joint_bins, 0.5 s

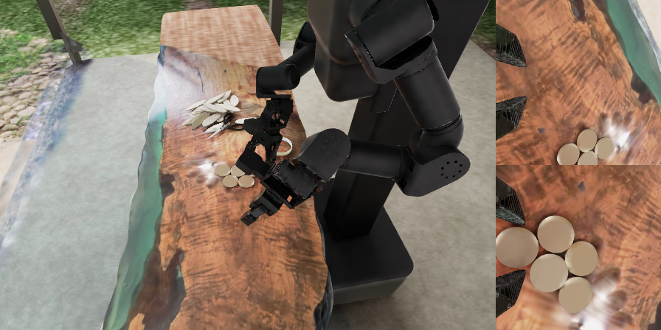R joints 14 -13 41 -117 -23 65 -28, 219 12 8, 38 22 -90, 52 -86 0, 60. L joints 31 20 4 -138 -33 59 -60, 279 252 113, 37 -31 -88, -64 -77 0, 40. Camera 371 778 917, -11 -65 -75, -99 17 0

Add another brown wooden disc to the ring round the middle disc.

131 127 125 117 125 136 125 160 128 128 128 128 128 128 128 108
